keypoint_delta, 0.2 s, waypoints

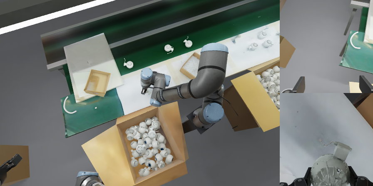R 45 1303 459, 1 100 0, -34 0 -94, 61. L -589 834 -52, -28 87 40, 81 -1 59, 87. Camera 1379, 0 95 31, 100 0 0

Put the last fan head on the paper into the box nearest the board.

R439491382478500464523500537 L500500500504500503496500497
